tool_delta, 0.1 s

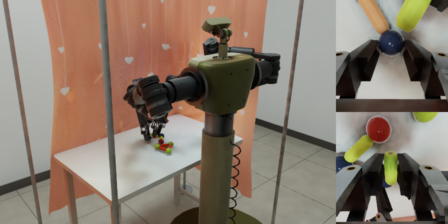R -70 801 1813, -25 97 -1, -61 -17 -77, 16. L -125 833 1852, 17 98 9, -15 11 -98, 33. Camera 863, 0 34 94, 100 0 0

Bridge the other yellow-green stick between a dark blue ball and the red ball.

R501499507500500500486 L500500500500500500490
